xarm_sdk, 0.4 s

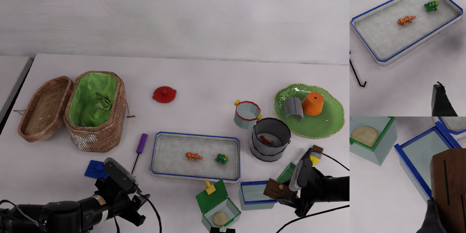R 211 -219 103, 27 59 -76, 91 -42 0, 46. L 137 162 207, 59 -50 -64, -64 -77 0, 35. Camera -217 56 957, 62 4 -78, 6 -100 0
right.set_servo_cartesian([210.6, -219.0, 103.2, -179.9, -40.3, 65.2])
right.set_gripper_position(391)
left.set_servo_cartesian([136.5, 162.4, 207.0, 179.6, -50.4, -39.6])
left.set_gripper_position(295)

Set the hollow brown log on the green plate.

right.set_servo_cartesian([222.9, -221.6, 102.4, -180.5, -32.6, 79.1])
right.set_gripper_position(0)
left.set_servo_cartesian([136.4, 162.3, 207.1, 179.6, -50.4, -39.6])
left.set_gripper_position(286)
